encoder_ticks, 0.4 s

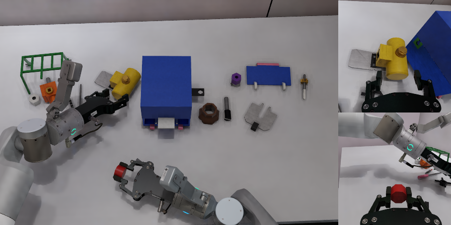R joints 17 25 -47 -87 28 -9 24, 453 55 75, 46 89 0, 89 -46 5, 26. L joints -47 25 46 -58 -60 32 -15, 668 69 47, 63 -63 -45, -50 -78 38, 59. Camera 114 -25 1039, 45 -4 -89, -9 -100 0
2245,2338,1509,1057,2362,1946,2325,26,1518,2336,2575,1387,1360,2410,1880,59

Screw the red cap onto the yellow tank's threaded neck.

2245,2338,1509,1057,2362,1946,2325,0,1504,2309,2586,1437,1371,2391,1865,60
